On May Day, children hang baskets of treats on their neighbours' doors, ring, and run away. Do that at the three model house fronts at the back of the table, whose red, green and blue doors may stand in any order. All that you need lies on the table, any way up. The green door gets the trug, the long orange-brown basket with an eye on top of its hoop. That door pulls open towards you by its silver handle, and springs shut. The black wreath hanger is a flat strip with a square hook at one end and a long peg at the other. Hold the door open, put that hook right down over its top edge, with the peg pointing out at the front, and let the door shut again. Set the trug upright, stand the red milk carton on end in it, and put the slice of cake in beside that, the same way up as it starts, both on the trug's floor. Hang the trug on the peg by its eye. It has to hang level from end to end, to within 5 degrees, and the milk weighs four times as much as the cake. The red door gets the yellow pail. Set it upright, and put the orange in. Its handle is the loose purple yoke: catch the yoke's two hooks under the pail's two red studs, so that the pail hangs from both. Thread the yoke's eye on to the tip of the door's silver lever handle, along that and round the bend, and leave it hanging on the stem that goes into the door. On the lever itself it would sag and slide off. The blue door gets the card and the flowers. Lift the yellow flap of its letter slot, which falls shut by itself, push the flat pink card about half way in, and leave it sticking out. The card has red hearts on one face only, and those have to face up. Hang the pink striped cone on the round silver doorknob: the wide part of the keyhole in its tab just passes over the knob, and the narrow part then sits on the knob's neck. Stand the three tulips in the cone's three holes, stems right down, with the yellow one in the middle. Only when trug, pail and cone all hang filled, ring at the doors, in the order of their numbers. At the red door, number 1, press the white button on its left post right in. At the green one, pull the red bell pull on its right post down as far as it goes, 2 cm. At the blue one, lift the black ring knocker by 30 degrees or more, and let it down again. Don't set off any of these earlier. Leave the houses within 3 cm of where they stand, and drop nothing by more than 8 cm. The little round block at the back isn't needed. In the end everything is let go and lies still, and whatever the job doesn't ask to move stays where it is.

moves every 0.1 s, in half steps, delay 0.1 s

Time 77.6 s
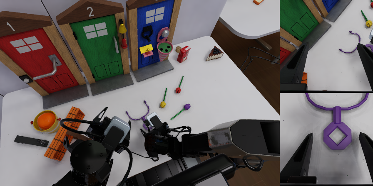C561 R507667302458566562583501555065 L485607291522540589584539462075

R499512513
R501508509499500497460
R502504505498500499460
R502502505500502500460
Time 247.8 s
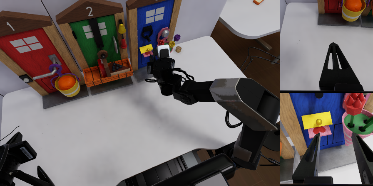C561 R519625363485523596599497516049 L419605276469551580593500536000

R608428441488490493500
R621408448487490495500
R623398448489490500500
R623398448490492503500
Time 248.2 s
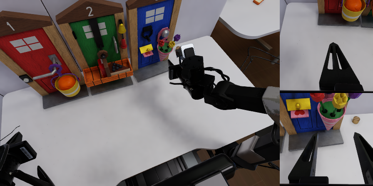C561 R536618353479536591596492525050 L419605276469551580593500536000

R621398448490492504500
R613406451490492504500
R607414455493494506500
R588434465495498507500
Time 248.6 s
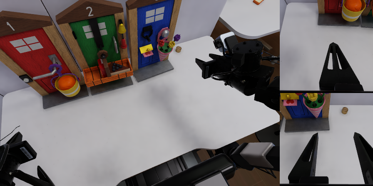C561 R556604344471547584594495535050 L419605276469551580593500536000

R576448473496500505500
R556484480498498504500
R547516485498500504500
R534536486
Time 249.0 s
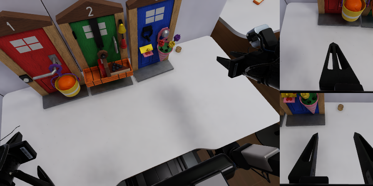C561 R567598339467549581592499538050 L419605276469551580593500536000

R526534489
R513518495
R508504497
R502496501
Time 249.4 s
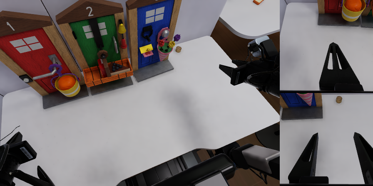C561 R571604337468550580593500538050 L419605276469551580593500536000

R502496501
R502496501
R502496501
hold
hold
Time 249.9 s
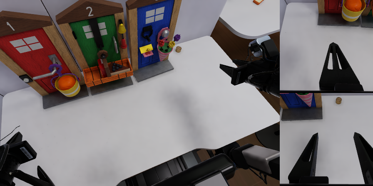C561 R572603337468549581593500538050 L419605276469551580593500536000

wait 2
L500500500499500502540
L500500500500500500540
L502500501500502500540
L500500500500500500520
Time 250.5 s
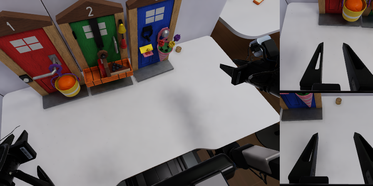C561 R572603337467549581593500538050 L419605276468551580593500537037

L500500500500500500507
hold
hold
hold
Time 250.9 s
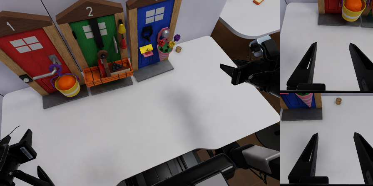C561 R572603337467549581593500538050 L419605276469551580593500537050

hold
hold
hold
hold
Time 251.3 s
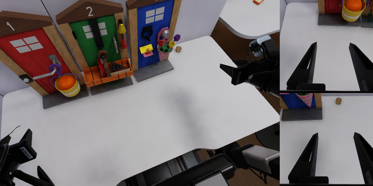C561 R572603337467549581593500538050 L419605276469551580593500537050

hold
hold
hold
hold
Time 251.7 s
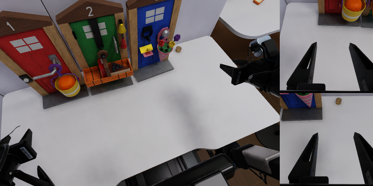C561 R572603337467549581593500538050 L419605276469551580593500537050

hold
hold
hold
hold
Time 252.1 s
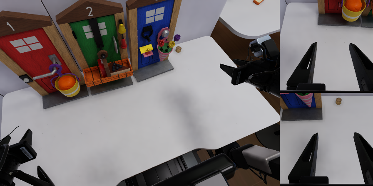C561 R572603337467549581593500538050 L419605276469551580593500537050

done
